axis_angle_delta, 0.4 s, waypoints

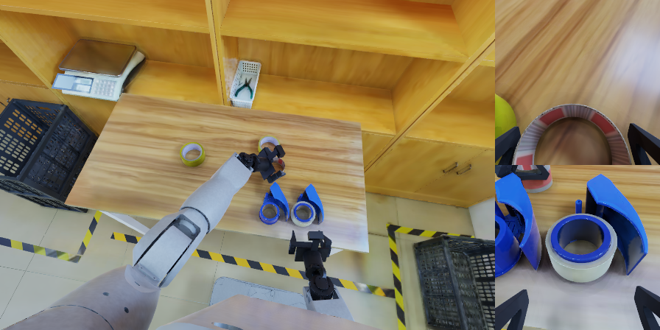R 363 -99 66, 85 16 -50, 18 -98 0, 89. L 627 38 40, 42 -64 -64, -84 -55 0, 89. Base. Head 11 63. Camera 147 72 951, 45 9 -89, 20 -98 0

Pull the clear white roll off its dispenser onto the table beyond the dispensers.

right position: 0.0 0.0 0.0; gripper: 9.0
left position: -1.1 1.3 3.2; rotation: 0.65 0.37 -0.67 0.5; gripper: 8.7
base: 0.0 0.0 0.0
head: 0.0 0.1
